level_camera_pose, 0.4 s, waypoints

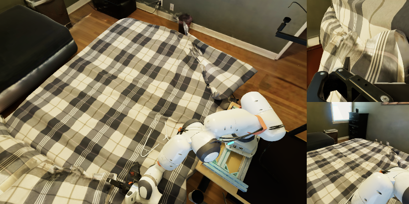R -272 1141 91, -90 29 34, 27 96 -9, 88. Camera 1203, 0 86 51, 100 0 0
R432785273410529534527596491088

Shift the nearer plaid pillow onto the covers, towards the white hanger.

R428786274409529530528596491088
